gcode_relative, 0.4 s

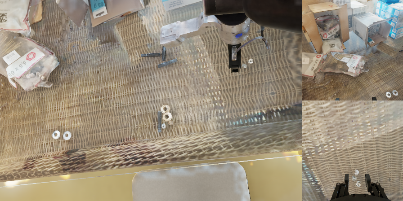R 391 -244 40, 0 0 -100, 99 -16 0, 34. L 261 436 222, 75 -32 -58, -40 -92 0, 69. Camera 113 -215 711, 29 25 -92, -7 -96 -28

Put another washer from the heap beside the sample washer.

T1 G91 G1 X4.7 Y54.4 Z4.8 A0.6 B-3.3 C19.4 S34.9
